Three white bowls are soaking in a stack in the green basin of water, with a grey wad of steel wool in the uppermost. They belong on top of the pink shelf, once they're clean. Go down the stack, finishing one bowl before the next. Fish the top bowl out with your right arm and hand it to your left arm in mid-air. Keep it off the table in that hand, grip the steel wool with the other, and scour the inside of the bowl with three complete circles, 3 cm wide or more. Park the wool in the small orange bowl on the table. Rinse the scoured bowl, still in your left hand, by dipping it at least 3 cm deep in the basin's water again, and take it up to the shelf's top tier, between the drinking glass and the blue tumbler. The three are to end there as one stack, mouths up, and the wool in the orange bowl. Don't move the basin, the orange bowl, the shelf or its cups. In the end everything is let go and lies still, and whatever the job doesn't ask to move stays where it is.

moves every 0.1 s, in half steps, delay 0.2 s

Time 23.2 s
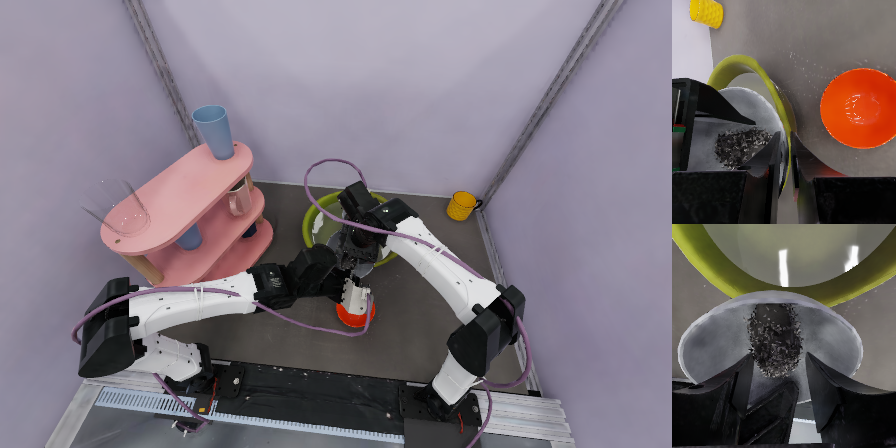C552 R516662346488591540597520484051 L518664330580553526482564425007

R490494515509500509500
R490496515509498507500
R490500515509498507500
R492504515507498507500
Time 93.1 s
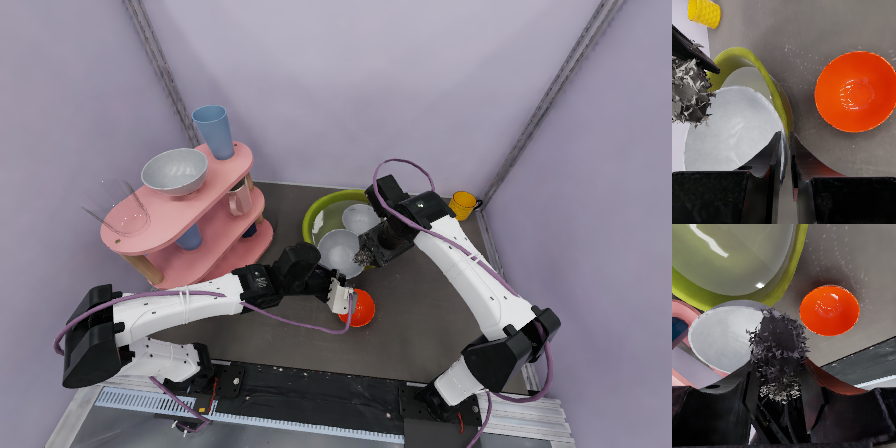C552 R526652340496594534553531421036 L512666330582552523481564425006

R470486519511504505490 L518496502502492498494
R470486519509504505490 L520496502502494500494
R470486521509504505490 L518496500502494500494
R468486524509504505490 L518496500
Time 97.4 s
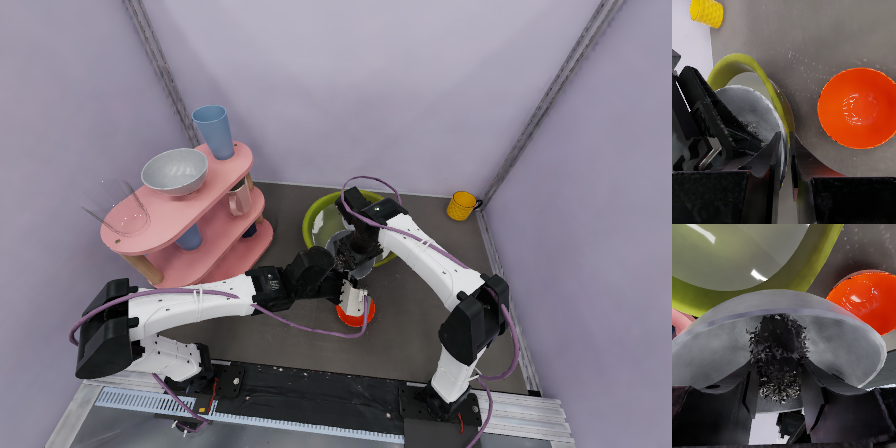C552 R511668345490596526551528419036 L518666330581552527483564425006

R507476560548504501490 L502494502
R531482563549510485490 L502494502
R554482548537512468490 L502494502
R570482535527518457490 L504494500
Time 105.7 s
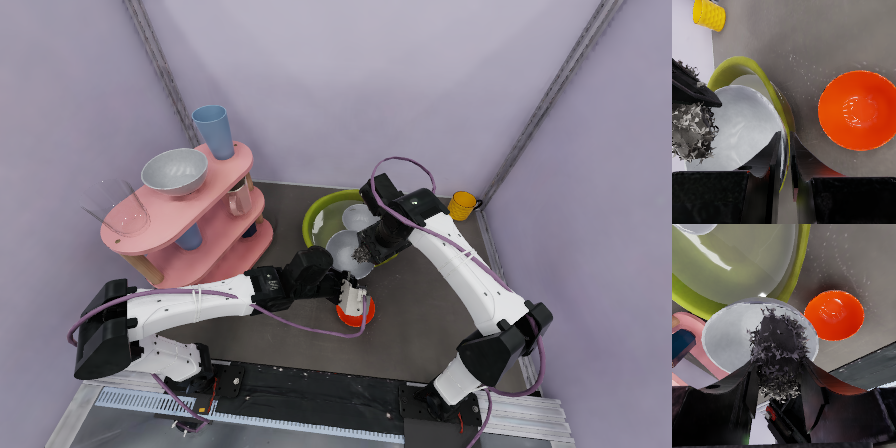C552 R529651342501593536548531418036 L518665330582551526484564425006

R545516449496492504490 L501492528465494510494
R526520445499492506490 L497496525461494512494
R512528442501494506490 L494506519456496517494
R502530447501494506490 L493510511458498517494
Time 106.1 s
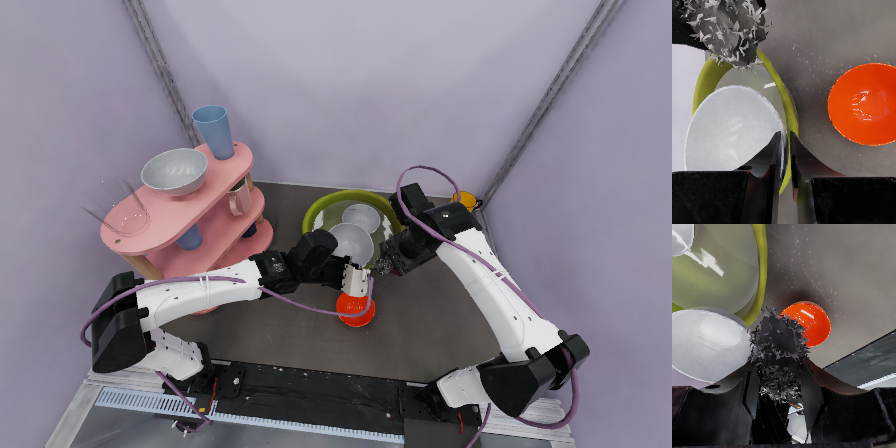C552 R541653334502594533547528417036 L518664337578557525485557419006

R496532446501496506490 L491512513456496517494
R492534447501498506490 L487512509452494517494
R489536453499500506490 L489510505455496515494
R485542453497504506490 L487508509453494515494
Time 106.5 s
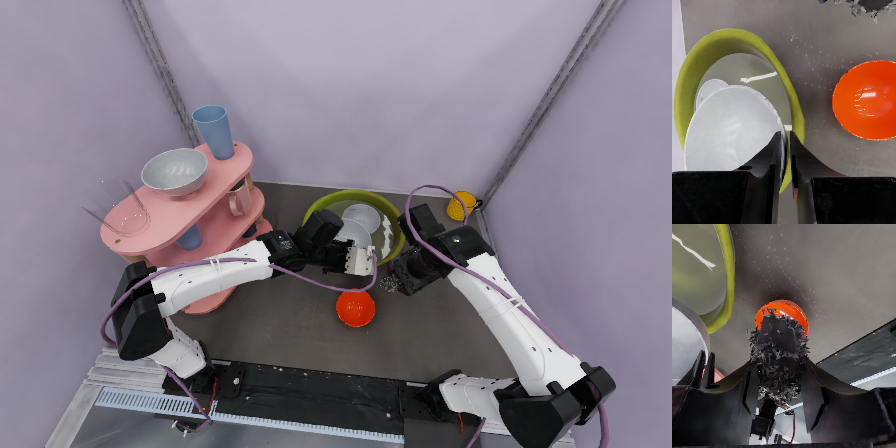C552 R544659324502595532549527417036 L518664343574564520486544411006

R479546458497508506490 L485510508450494518494
R478546464496508504490 L486508502452496517494
R464550480494510503490 L484510504450494518494
R452552499494514503490 L477512496446494520494
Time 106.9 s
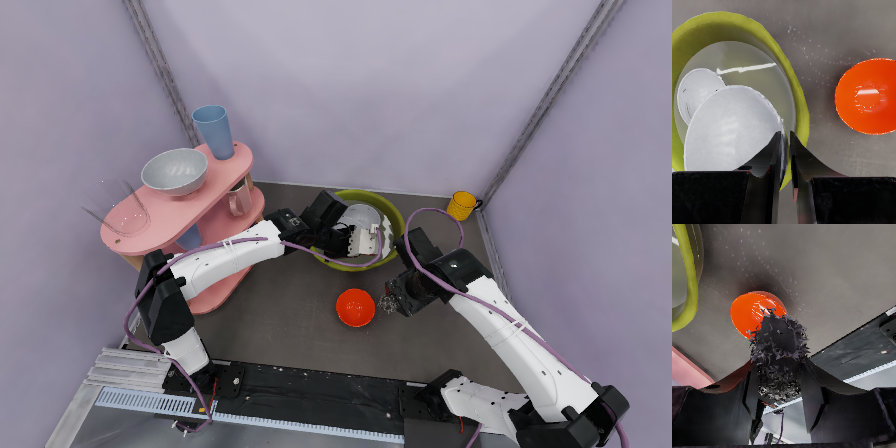C552 R542667314501596528550524417036 L518663349570570513488530405006

R451548507494514503490 L477512488450496518494
R444548524490516501490 L477512490450496518494
R438542541490516501490 L472514483448494518494
R440534543492514501490 L476510479449496516494
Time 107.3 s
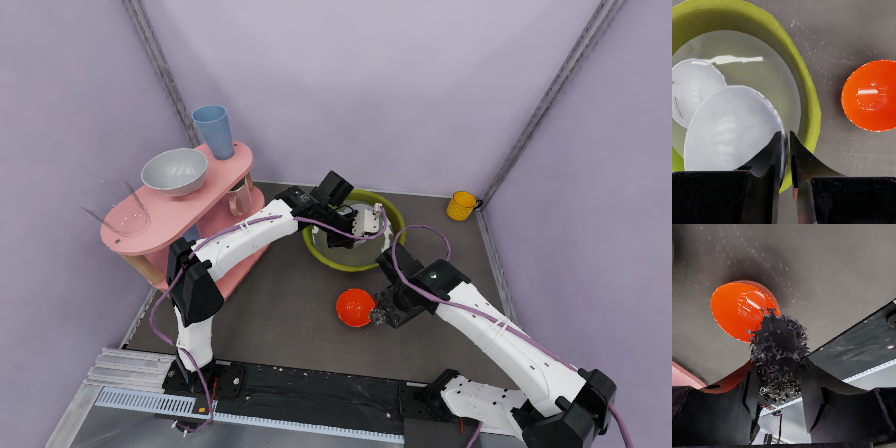C552 R536674311502597524548520415036 L518663355566575506490516402006

R434528556494512503490 L476510479451494515494
R431516564499512506490 L471510473450494518494
R440508559499510506490 L474508467455496515494
R452526543499508506490 L474508463457496513494
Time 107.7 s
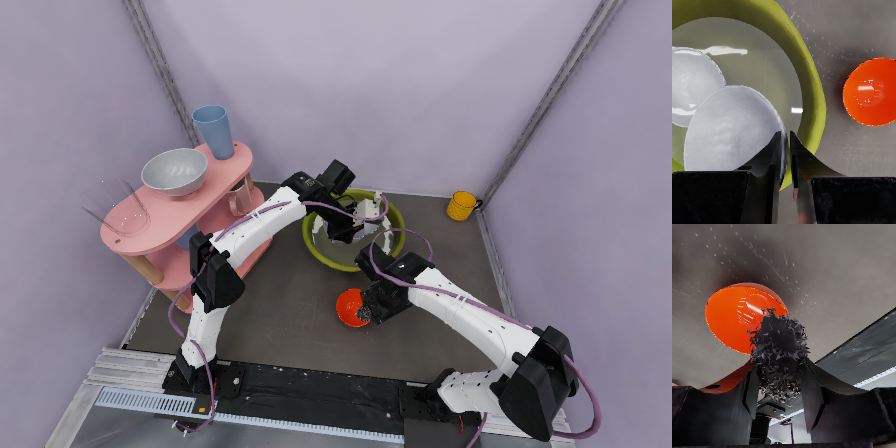C552 R529682316506598517544513411036 L518663360562578499492505400006

R465540528499506506490 L469512457457496515494
R474550517499504506490 L473506455461498512494
R481564510 L477506456465498510494
R486552502 L472510451467498510494
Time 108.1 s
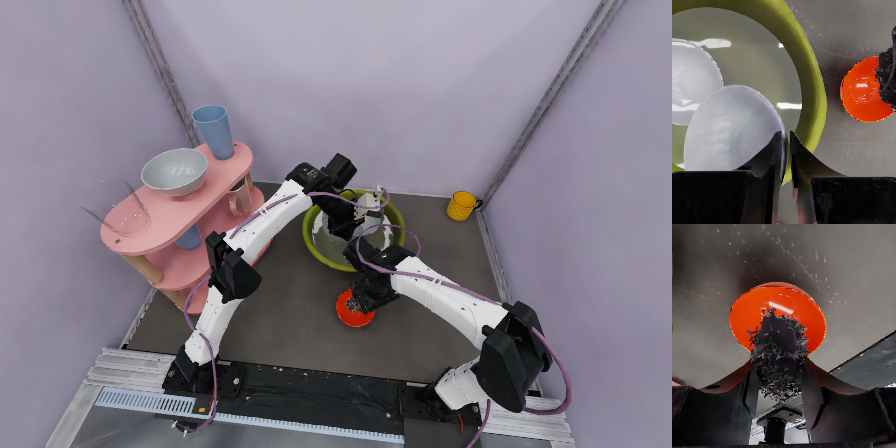C552 R523686322505598517541514410036 L518663362560580495494498400006

R488546501 L472508449469498507494
R486538504 L477506454470498505494
R488542501 L479504456472498505494
R490536499 L482492462478498502494
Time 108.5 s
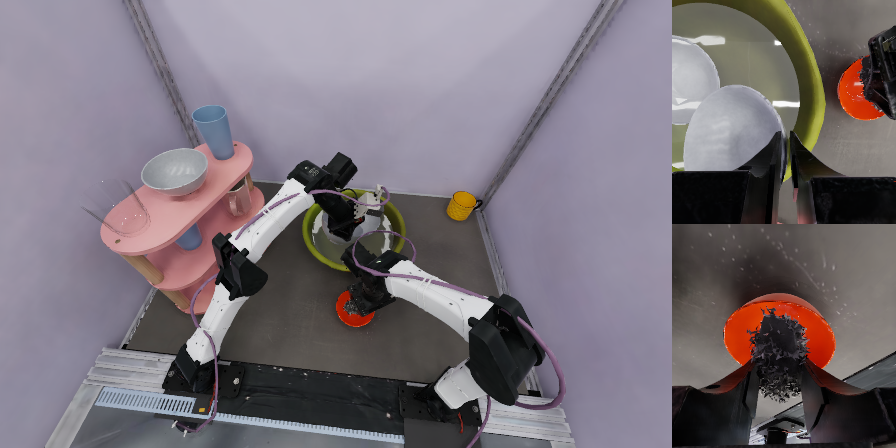C552 R523694323505598517541514410036 L517664362558581492494494400006

R490532499 L484492468482498504494
R492528499 L485492473486500504494
R494530497 L488492481492500503494
R493532495 L493494491
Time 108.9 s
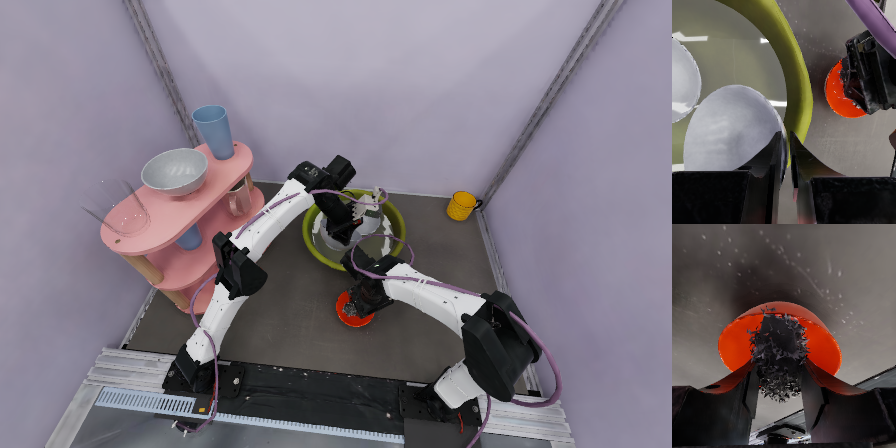C552 R522698323505598518541514410036 L515665358558580485495485401006

R495532494 L498496498
R494530497 L498496500
R494522497 L498496502
R495516494 L500496502
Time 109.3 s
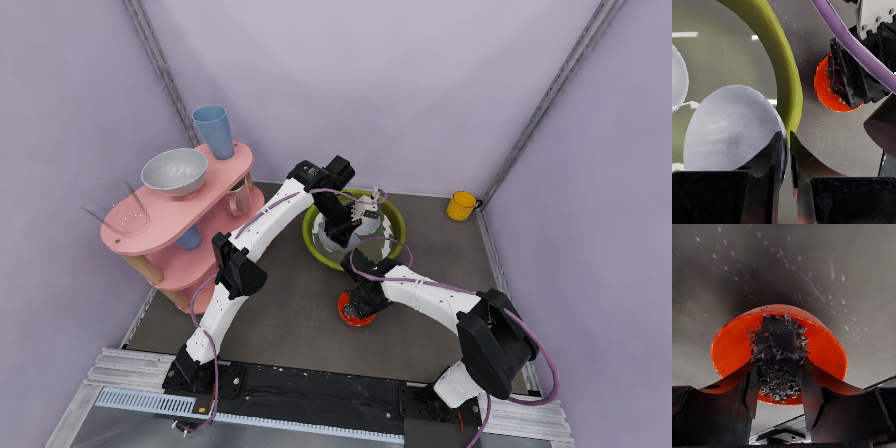C552 R522701323504598518541515410036 L514664356557580483495482402006

R495514494 L500496504
R497512492494502501490 L500496502
R497512492494502501490 L500496502
R497512492494502501490 L500496502
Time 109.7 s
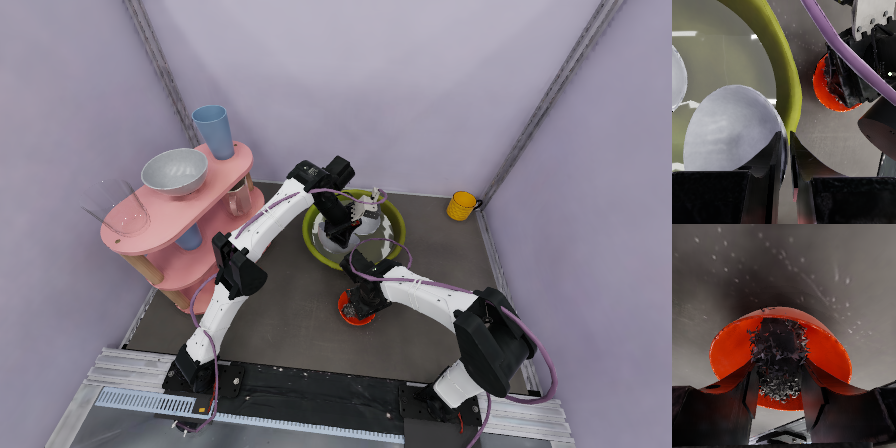C552 R522702324504598519541515410036 L514664356557580482495482402006

R497510492494502501490 L500496502
R497508494 L500496502
R500504496
hold
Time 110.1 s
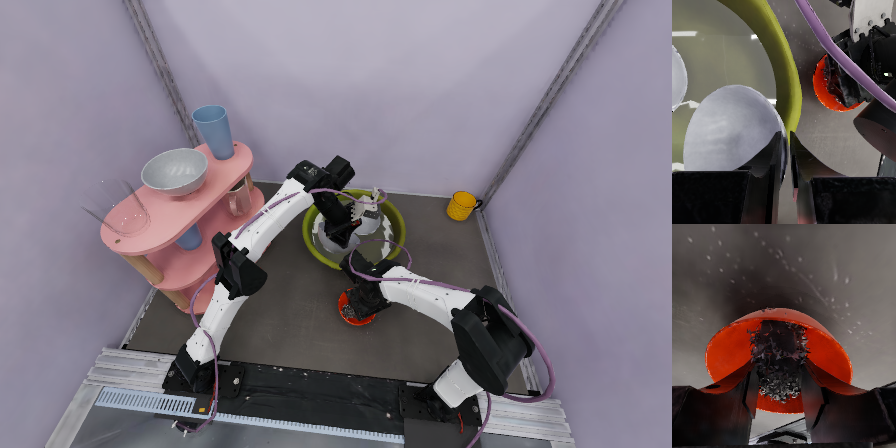C552 R521703323504598517540514409036 L514664356557580482495482402006

L500502502
L500506502
L500508502
L500506502
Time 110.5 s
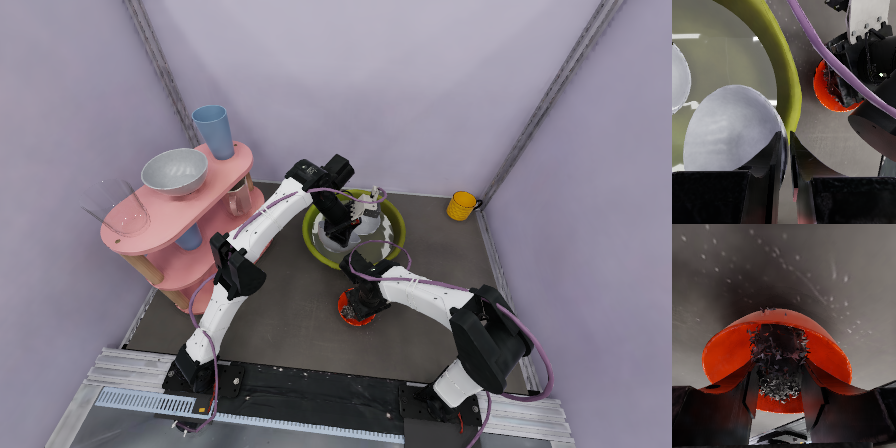C552 R521703323504599516540513409036 L514663356558580483495483402006

L500504502
hold
R502500500500498500517
R502500500500500500517
R500500500500498500516
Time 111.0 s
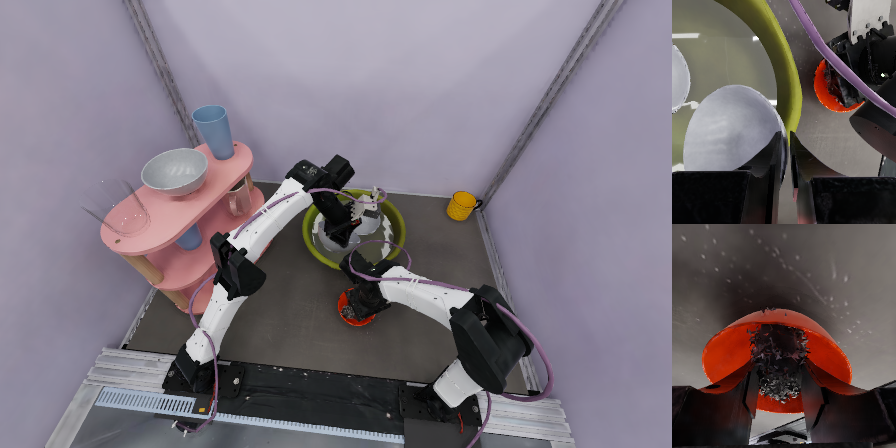C552 R521703323504599516540513409036 L514664356558580483495483402006

hold
hold
hold
hold
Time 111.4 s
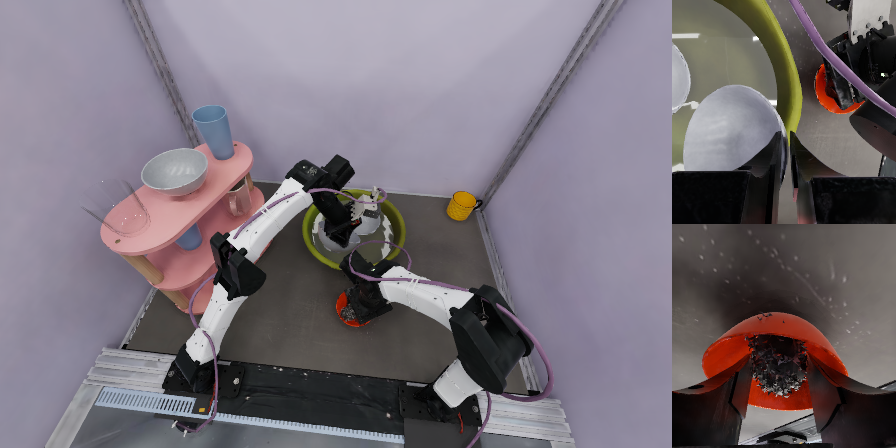C552 R521703323504599516540513409051 L514664356558580483495483402006

R500482500 L499514506
R500466500 L499526510
R498448500 L500538516
R496430504 L500538520
R497406506 L504528522506500495494
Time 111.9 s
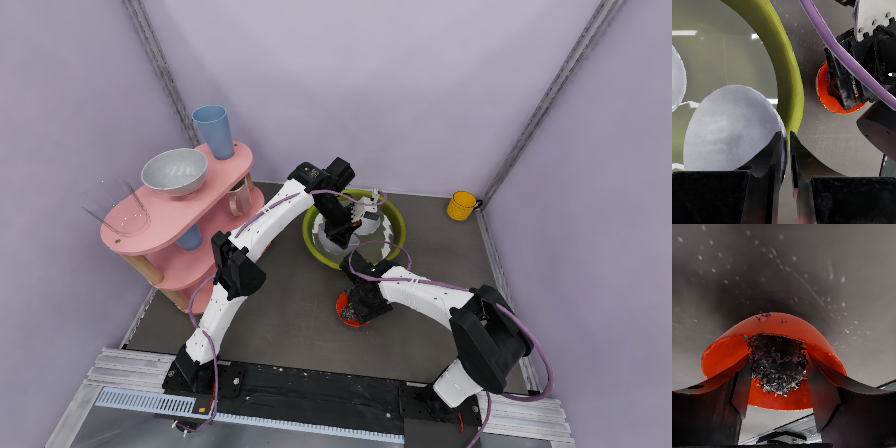C552 R522703323505599515540512409051 L514667356556581482496481402006

R498394502 L508520521507502493494
R502408498 L510506517509502493494
R505418491 L512508517509502493494
R509432487 L510514515508502495494
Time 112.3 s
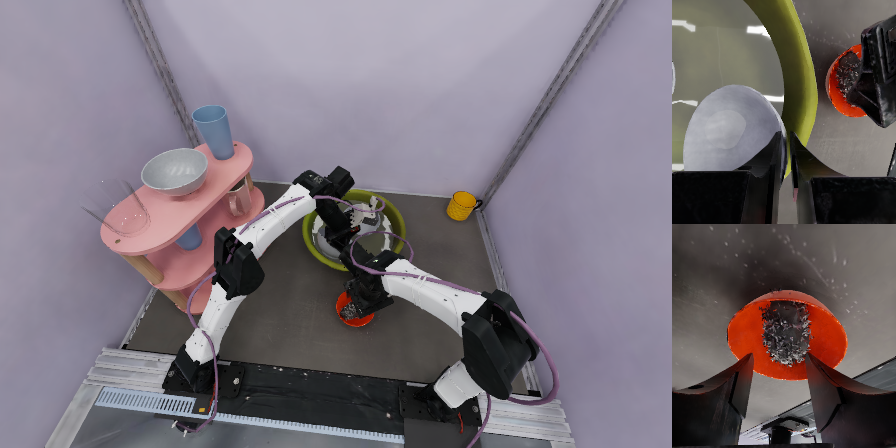C552 R520693324503599517540514409051 L514675359555581481497479402006

R507444489 L507512511506502495494
R503456492 L507512513506502495494
R503466494 L507514513506502495494
R501472494 L505516511504502496494
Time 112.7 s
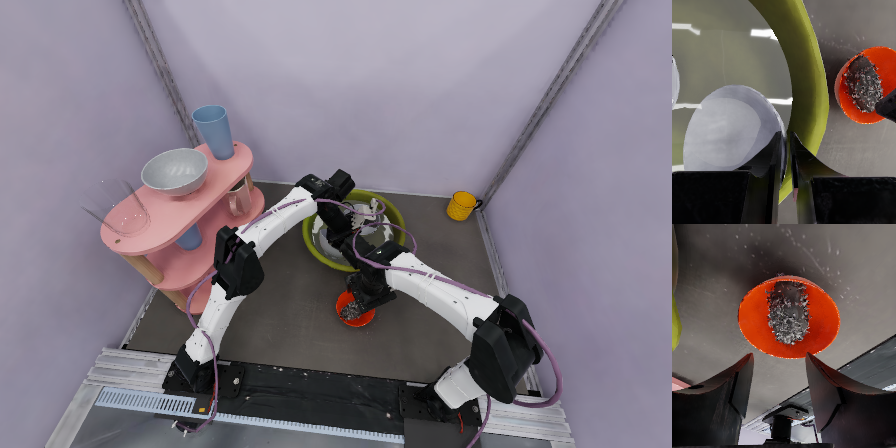C552 R521686324504599516540513409051 L515679360556581482497481402006

R500472498 L503512510
R496472500 L503510510
R496472502 L505510510
R496474502 L505516508
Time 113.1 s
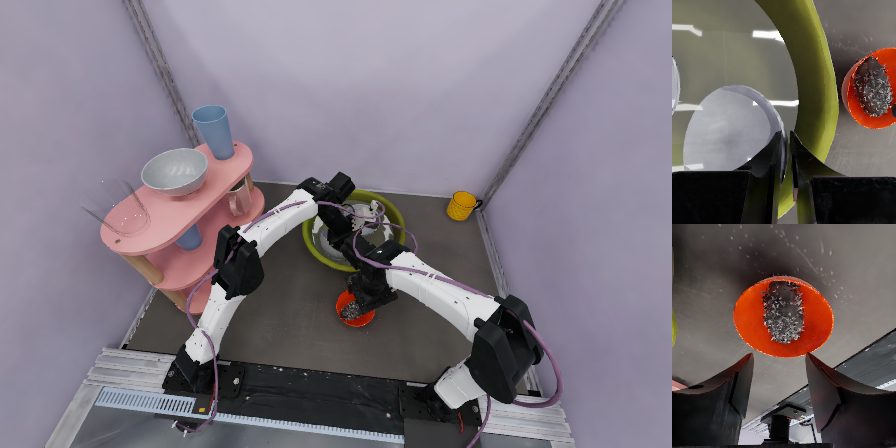C552 R522685323505599514540511409051 L516682361556581483497482402006

R498484500 L505522506
R500494498 L503522506
L503516506
L502512504
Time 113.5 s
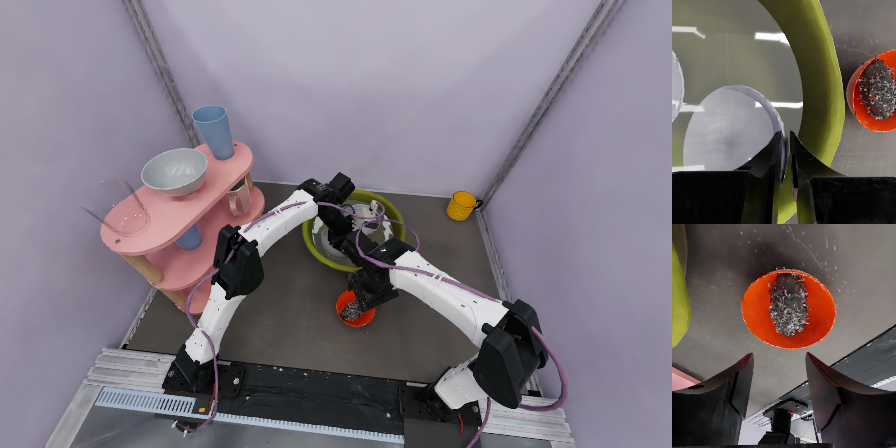C552 R521682323503599517540514409051 L517683362557581484497482402006

L502512502
L500512502
L500512500
L500512500
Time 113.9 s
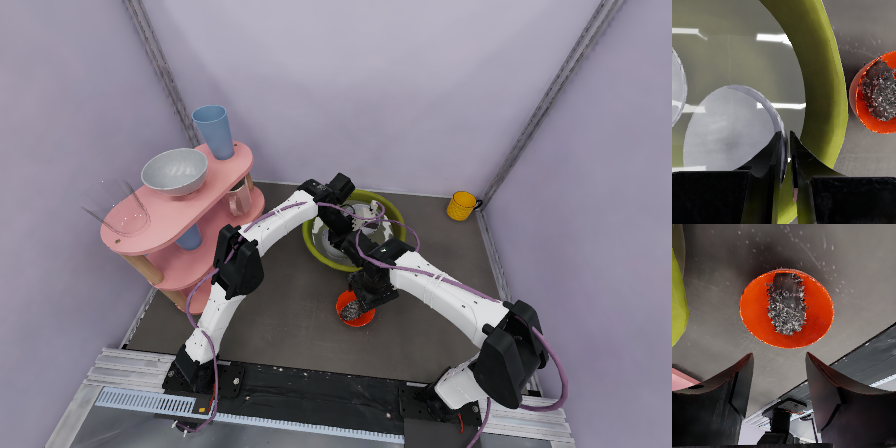C552 R521682323503599516540514409051 L517683363558580485497483401006

L502512498
L502510498
L502510498
L502508498
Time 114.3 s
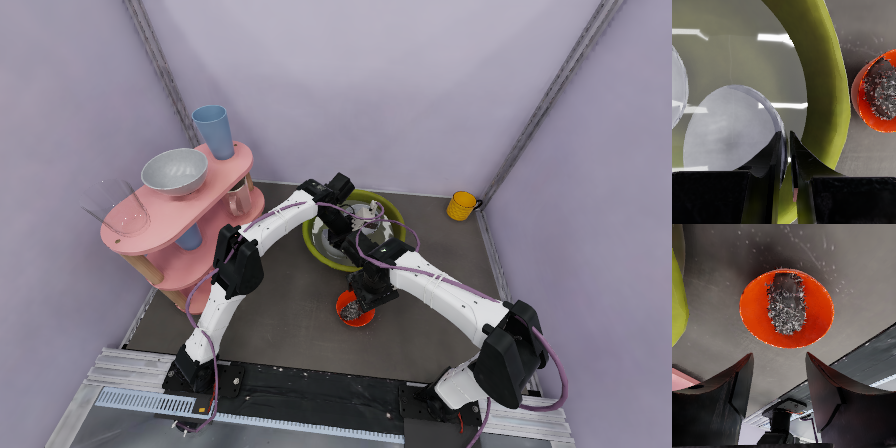C552 R521682323503599516540514409051 L517683363558580485496484401006

L502508498
L502506498
L502502498
L502498498
L502494498
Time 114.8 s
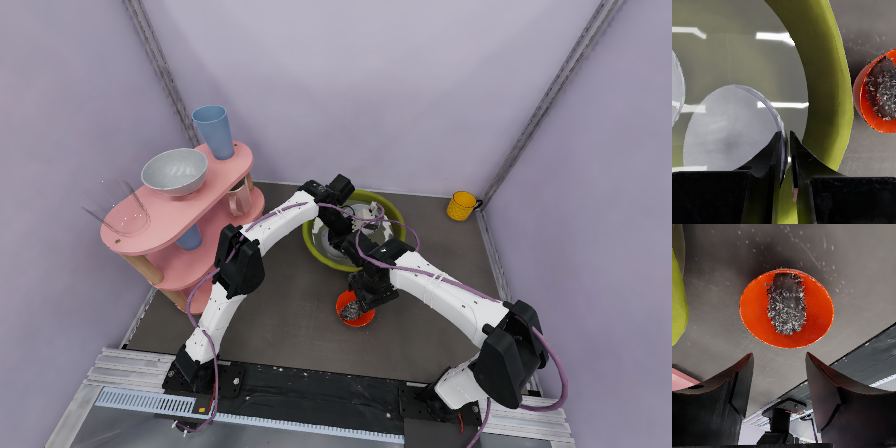C552 R521682323503599516540514409051 L517685363557581484496483402006

L502494498
L502496498
L500496500
L500496500
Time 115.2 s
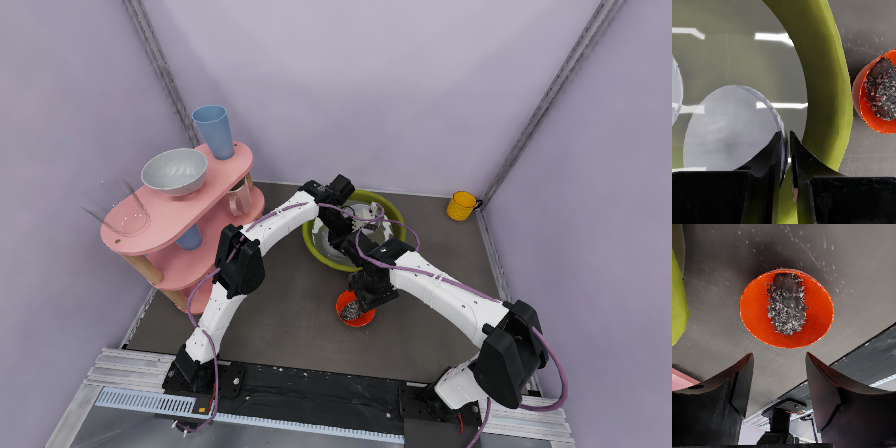C552 R521682323503599516540513409051 L517685363557580483496483402006

L500496500
L500496500
hold
L500480498
L500464496
L497444490
L492430485
L487430475
L480430468496500504494
L478418464498496504494
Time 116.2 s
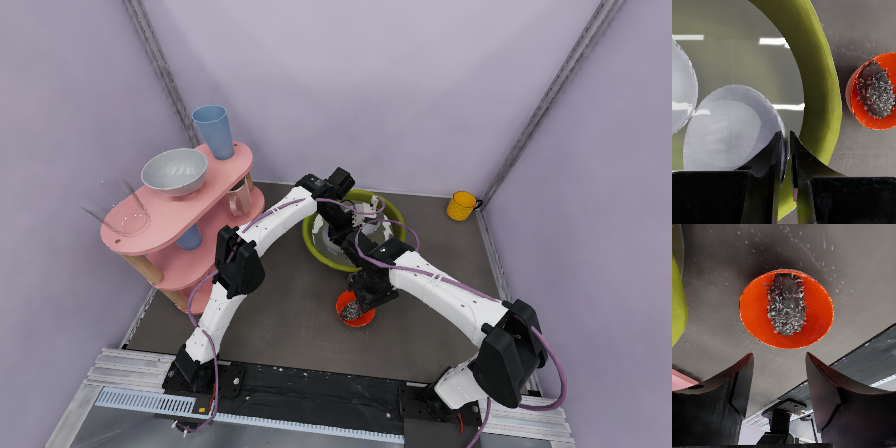C552 R521682323504599516540513409051 L517678363559579485495485401006

L476408464502492504494
L476420466502490504494
L466410465508486503494
L458394464516480502494
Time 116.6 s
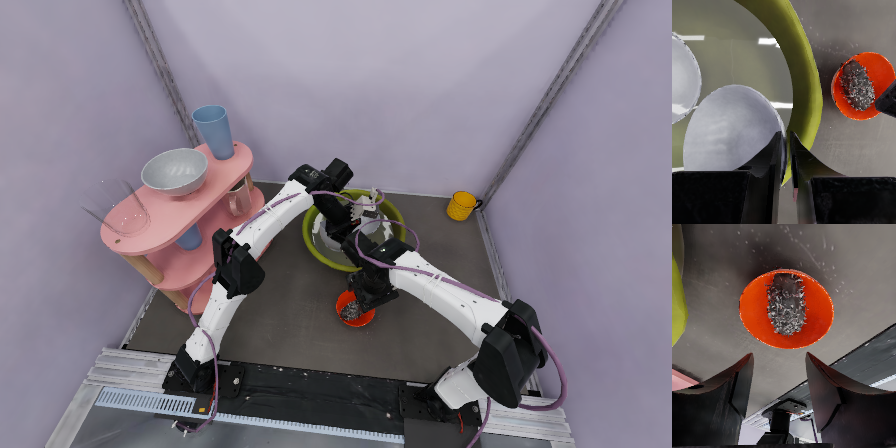C552 R521682323504599516540513409051 L515669361559579485496484401006

L452380467522478502494
L442376470528472499494
L441388478532468499494
L444420484526468503494
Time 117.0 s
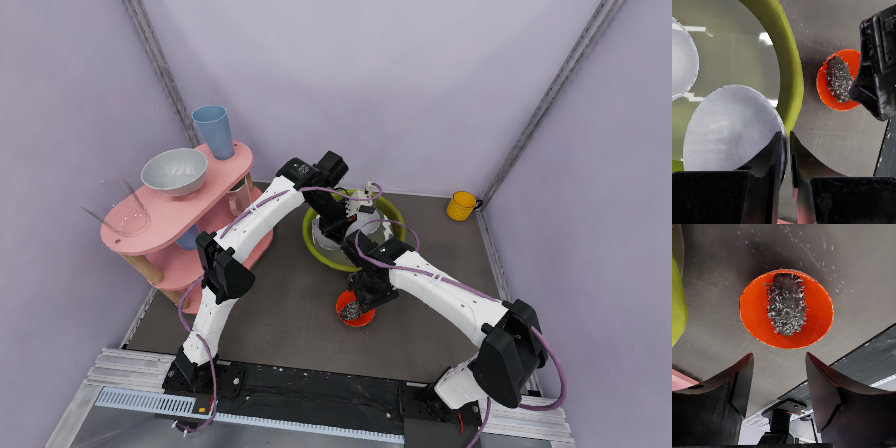C552 R521682323504599516540513409051 L511657356559580491503487401006

L449424496530464501494
L454422503534462498494
L460438506530466499494
L456424505534462498494
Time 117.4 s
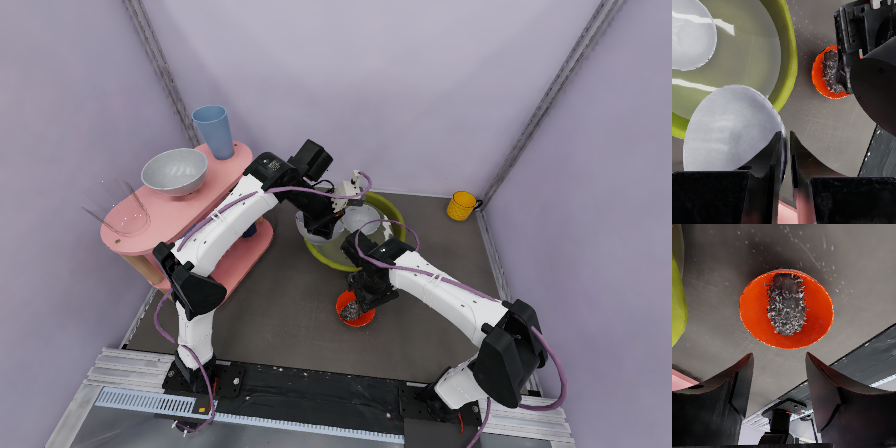C552 R521682323504599516540513409051 L502645351560580506515496401006

L453416507540458496494
L463434510534464498494
R506492515502500498476 L457428509536462496494
R509482531504500498476 L453422513540458496494
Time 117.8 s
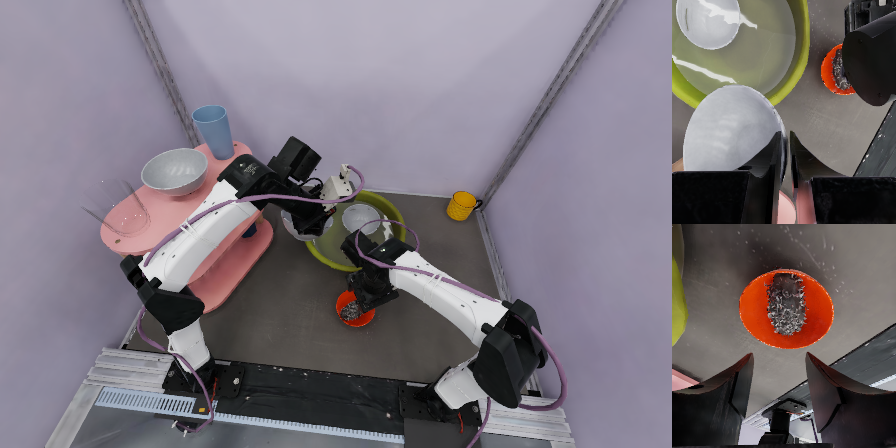C552 R521682323504599516540513409051 L496637349557579522528506404006

R518472556508500497483 L449424514540454498494
R530470571509500493500 L449420512542454495494
R537476566509502491500 L454426517540458496494
R540480568509500489500 L454432519538456496494
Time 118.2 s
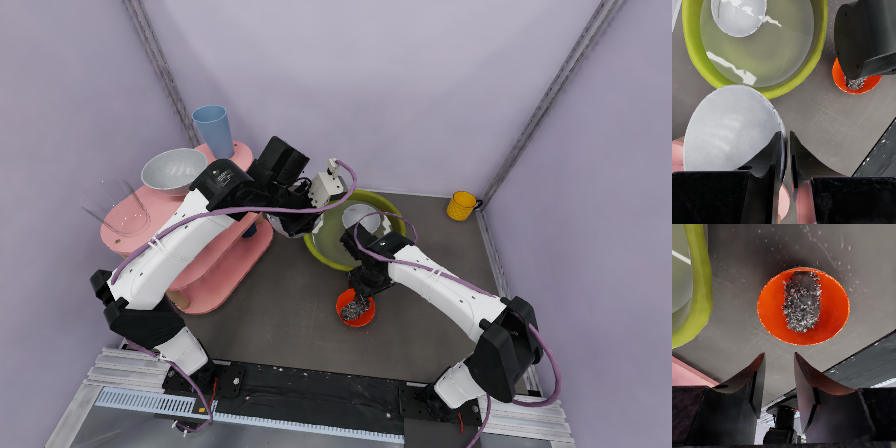C552 R520678329501598520541517410028 L490629346554575537540516410006

R542484570511498487500 L454436521538456496494
R542484572511498489500 L458440523536456496494
R543490580513498487500 L456436521538456494494
R543494582515498486500 L452430521540454494494
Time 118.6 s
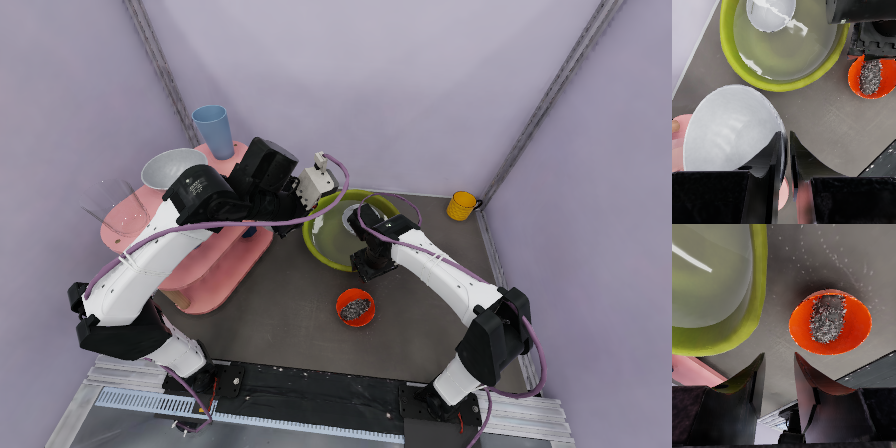C552 R523674340503597524540521411028 L485622345548570552551526418006

R539496582515498488500 L452430519540456494494
R540502588517500488500 L450428520540454494494
R539502596519500490500 L448426520542452493494
R535504595521500490500 L448430520540452494494
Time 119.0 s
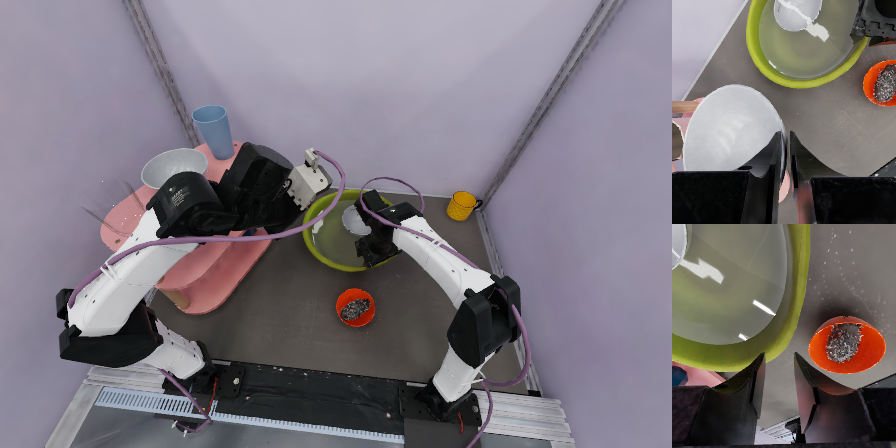C552 R528674351506596528542523412028 L481617343542564564560534428006

R535510599523500491500 L446426518542452493494
R535514601523500491500 L441422516541450491494
R533512597523500491500 L439420515541450491494
R531514595523500491500 L439422515541452491494
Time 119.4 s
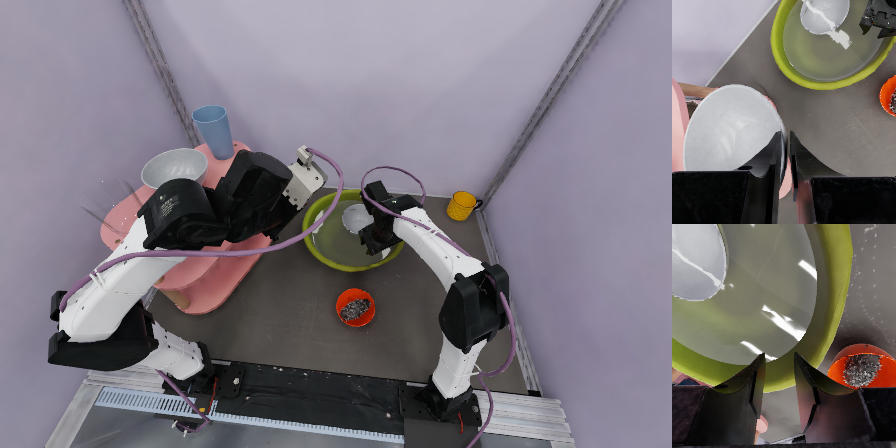C552 R532676363508594534543527414028 L478612343533557575568541439006

R527514586523500491500 L439424513539454492494
R524510576521500494500 L439428511537456492494
R524506568519502494500 L443432510533460492494
R523500560517502494500 L447436510531464493494
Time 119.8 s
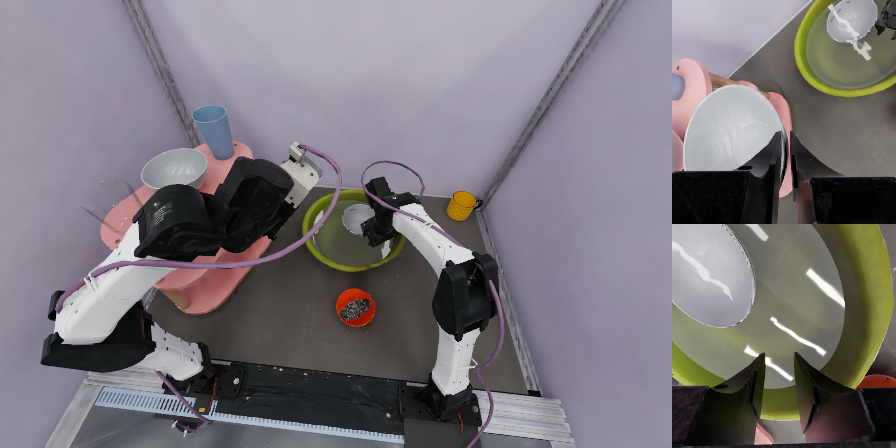C552 R534680374510591539545531416028 L475607343524548584575546452006

R522498554517504494500 L449440510529466493494
R519498546515504494500 L453446507528468495494
R521500542513504494500 L454448507526470495494
R520500540513504494500 L454450507526472495494
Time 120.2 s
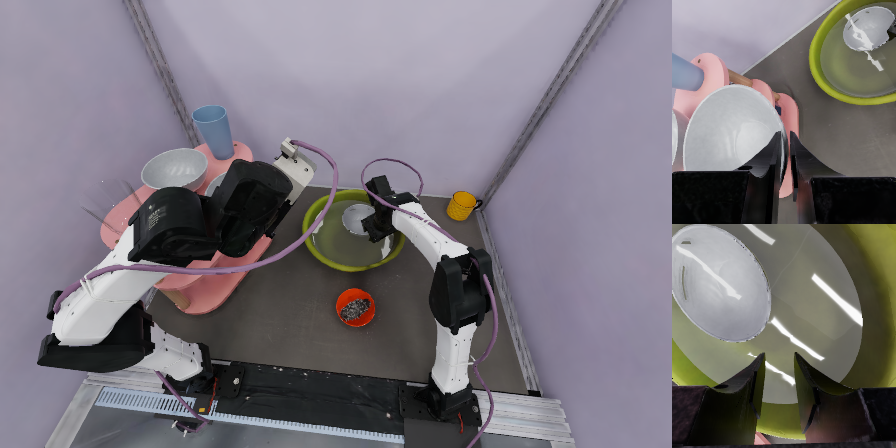C552 R536682379510590543546534418028 L473604343518542589579547461006

R520500540513504494500 L454450507524472495494
R522500540513504494500 L456450505524472495494
R520498534511504495500 L460454504522474496494
R519496530512504497500 L462458504520476498494
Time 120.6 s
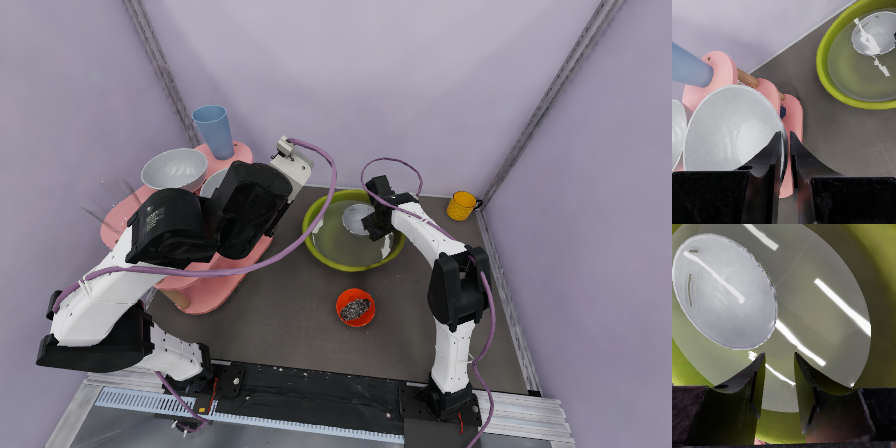C552 R536684382511589545546536419028 L471602343515539591581548466006

R517492526510506497500 L462464506518478500494
R517490522510506497500 L464468506518478502494
R516492520510506497500 L466470506516478502494
R516492518508506497500 L466470506516480502494
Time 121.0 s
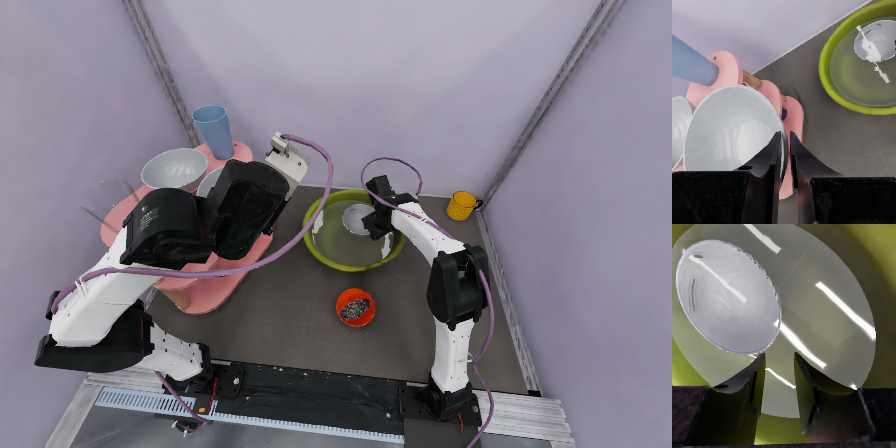C552 R536684384511588546547536419028 L471601343514537592583547468006

R516494516508504497500 L466472506516480502494
R511496511506504497500 L471478507514482502494
R505498508 L475482507510484503494
L481486506508488501494
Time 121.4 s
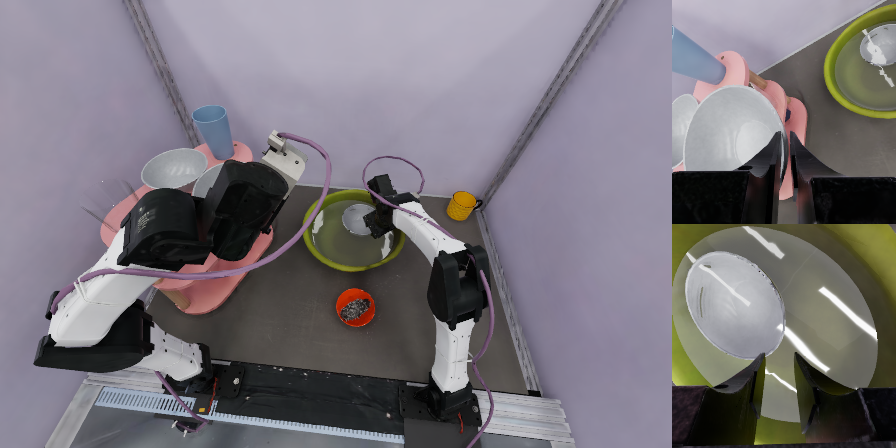C552 R538683386512587548545538420028 L469599343511534593584548473006

L486488504506492501494
R498502496 L492494503504496502494
R497502494 L496496500
R497502494
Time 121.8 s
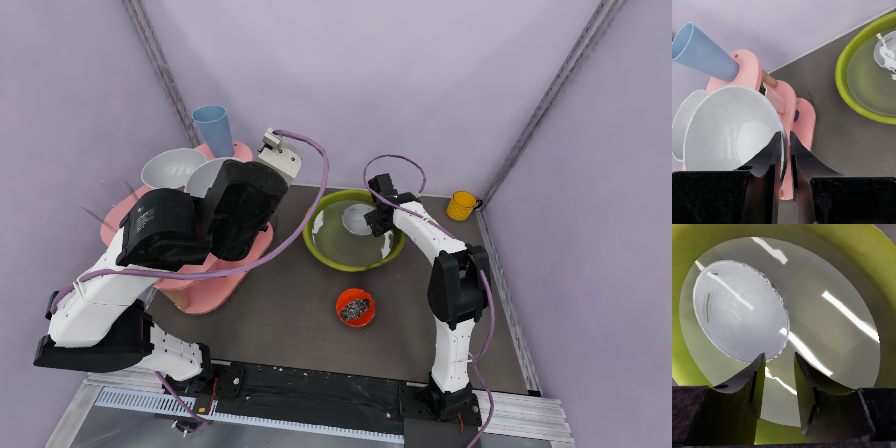C552 R539683387513586550545540420028 L467597343506531595584549479006

R497502494
R498502496
R498502496
R500502496 L502504500
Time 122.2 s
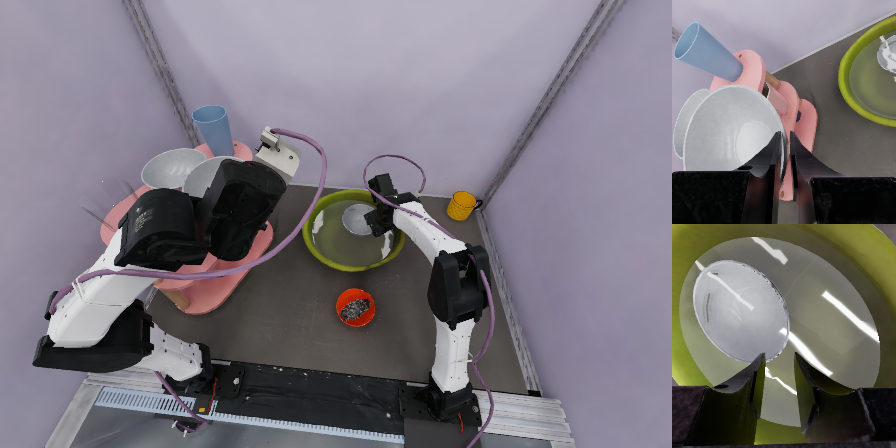C552 R539683387513586550545540420028 L466596344505530595585549480006

R500502496 L504504500
R500502496 L504506502
R500502496 L504506502
R500502496 L504506502
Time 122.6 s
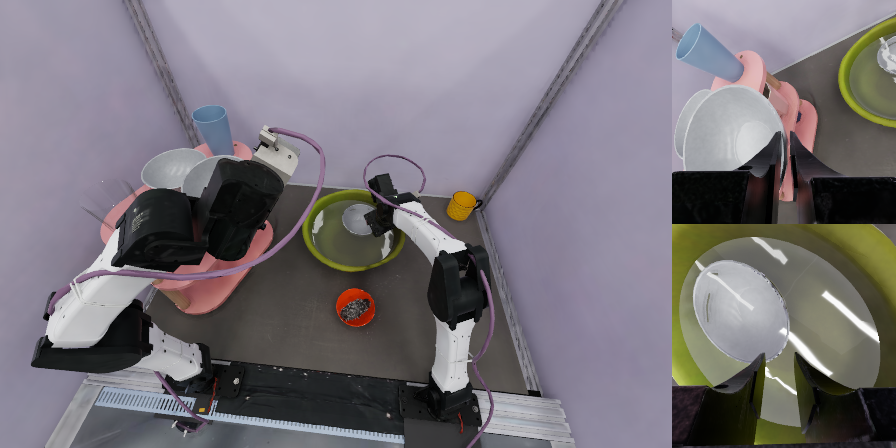C552 R539683387513586550545540420028 L466596343505529596585549480006

R502502496 L504506500
R500502496 L504506500
R500502496 L491492509
L480476516500500502494
L453454533502500502494
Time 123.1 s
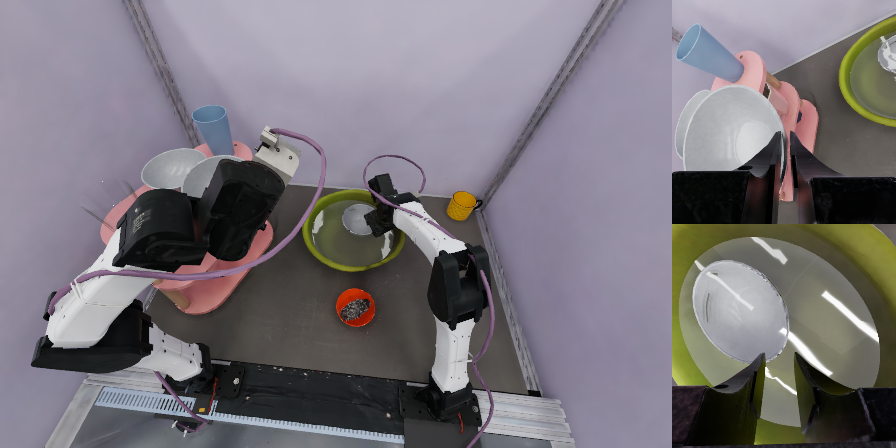C552 R539683387513586550545539420028 L466596344505529595584550480006

L431432546504500502494
L423440555
L434456556502504504494
L461480547499508506494
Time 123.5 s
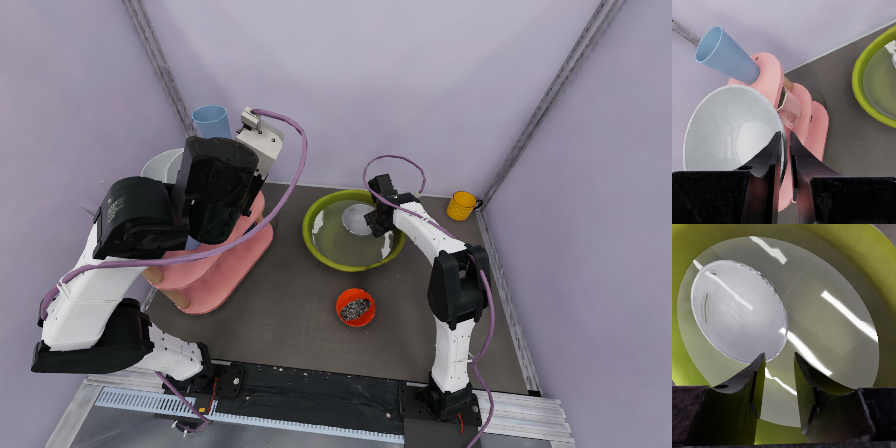C552 R539683387514586550545539420028 L457590348502528596585550484006

L467488548498510502494
L461486551500510496494
L467484546501510494494
L463484546503510492494
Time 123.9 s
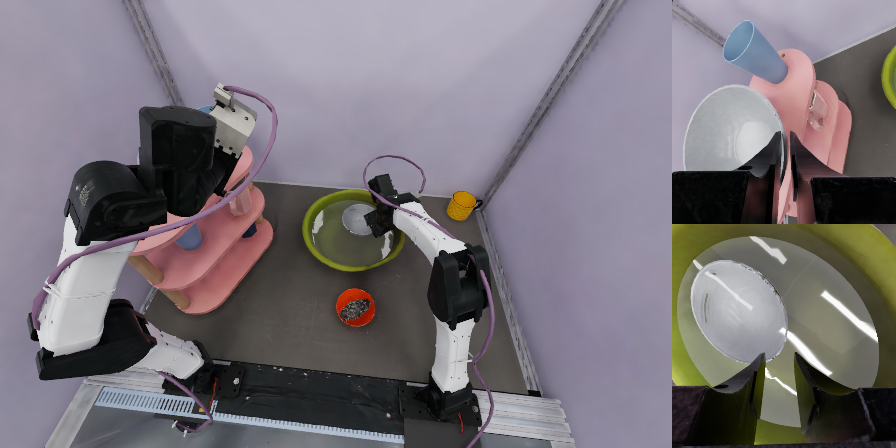C552 R539683386514586549545539420028 L446588356497530595583554486006

L467482548503512492494
L475480543505512489494
L471490545499508490494
L483496546497512488494
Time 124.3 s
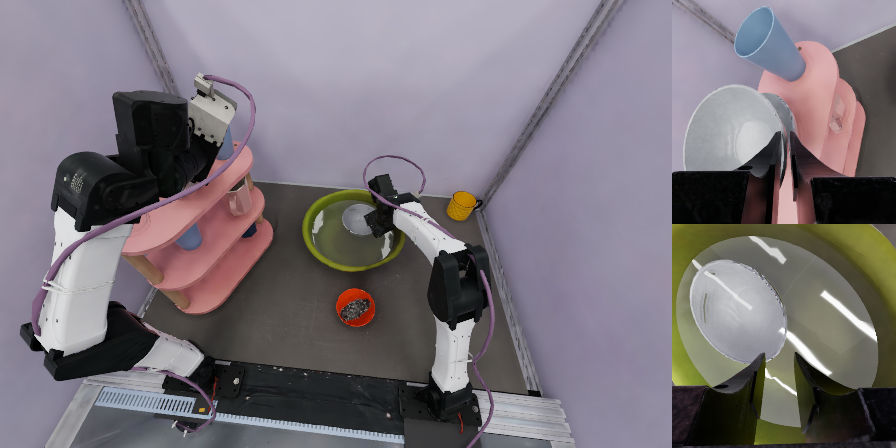C552 R539683386514586549545539420028 L435589363493534594583554486006

L492498541497512488494
L503520528487510489494
L518528514483512488494
L519522508485510488494
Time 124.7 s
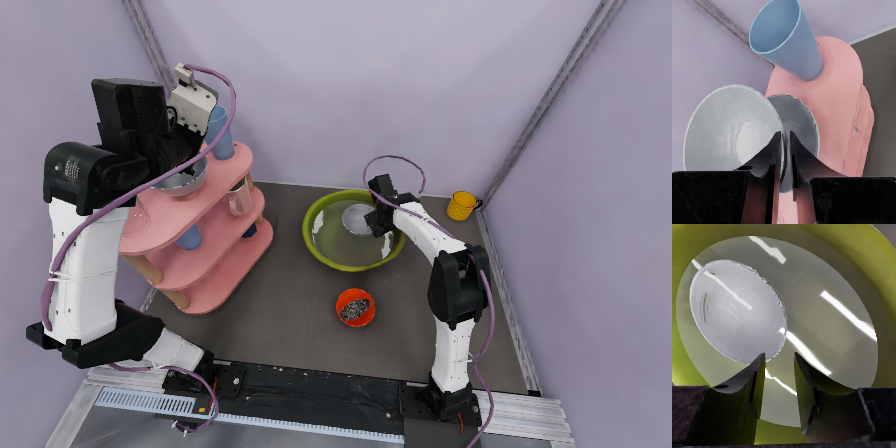C552 R539683386514586549545539420028 L428591368492538592585551486006

L517524506489508487494
L512522503491504487494
L511518505494504487494
L510514503496504486494
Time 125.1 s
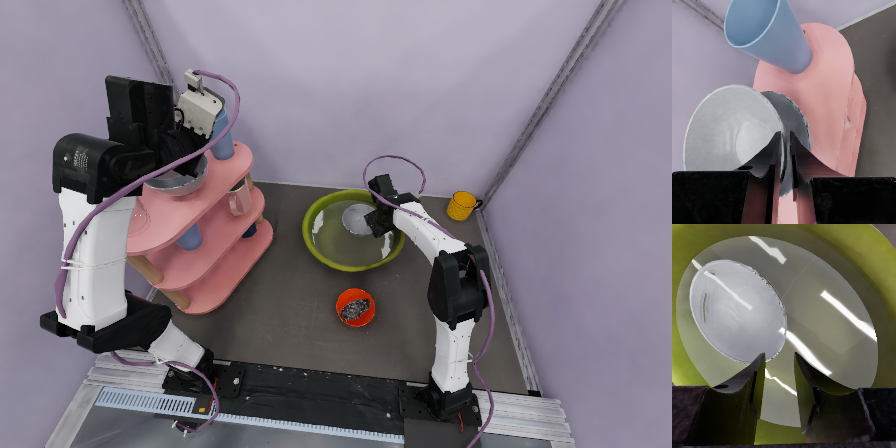C552 R539683386514586549545539420028 L430595369496546589585549479006

L511514505499502488494
L508506501503502488494
L508498499507502487494
L508482501512502485494
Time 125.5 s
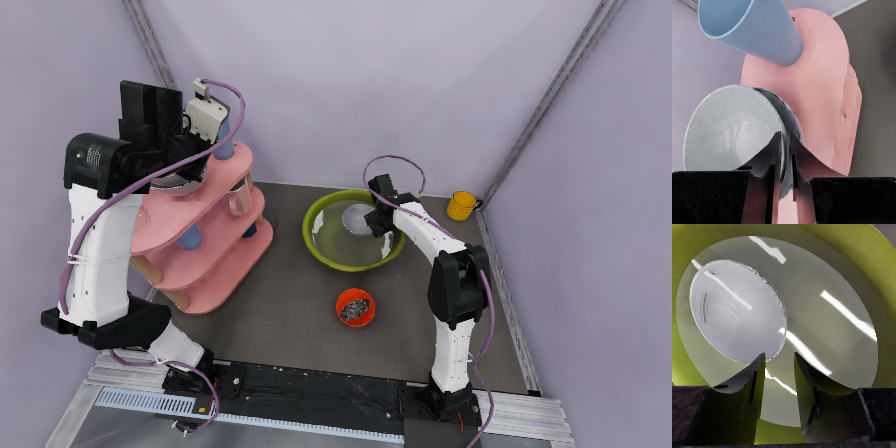C552 R539683386514586549545539420028 L430601369496552585585547475006

L508476503513502487494
L509478505511502487494
L507480505511500487494
L507480505511500487494
